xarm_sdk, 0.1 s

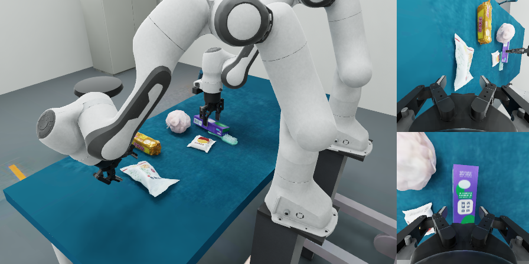R 477 6 50, -1 0 -100, -11 -99 0, 73. L 436 533 129, 3 -62 -78, -7 -78 62, 76. Camera -198 980 712, 52 -68 -52, -79 -61 0
right.set_servo_cartesian([476.6, 6.0, 50.4, -180.0, 0.4, -6.3])
right.set_gripper_position(728)
left.set_servo_cartesian([435.8, 532.6, 128.9, 141.6, -4.2, -2.1])
left.set_gripper_position(759)

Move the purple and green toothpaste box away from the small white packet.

right.set_servo_cartesian([480.8, 5.5, 34.7, -180.4, 0.1, -7.6])
right.set_gripper_position(730)
left.set_servo_cartesian([435.8, 532.6, 129.0, 141.7, -4.2, -2.1])
